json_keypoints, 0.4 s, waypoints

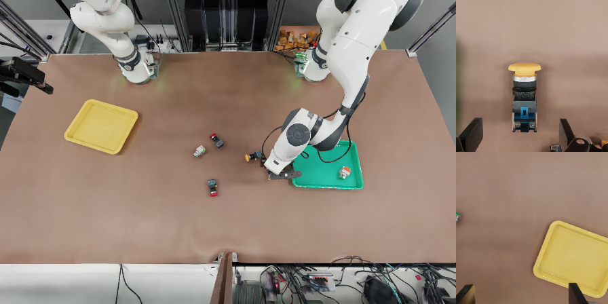R 517 -485 536, -9 3 -100, 7 -100 -3, 84. L 586 222 73, 0 0 -100, 9 -100 0, 72. Camera 828 26 939, -34 -2 -94, 0 100 -2
{"right": {"points": [527.6, -488.5, 655.1, 513.1, -433.4, 537.3, 520.5, -537.5, 534.0]}, "left": {"points": [586.5, 222.5, 192.6, 590.3, 176.5, 72.7, 582.4, 267.7, 72.4]}}

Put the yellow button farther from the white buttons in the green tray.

{"left": {"points": [587.7, 220.8, 138.0, 592.1, 174.7, 18.1, 583.0, 266.1, 17.8]}}
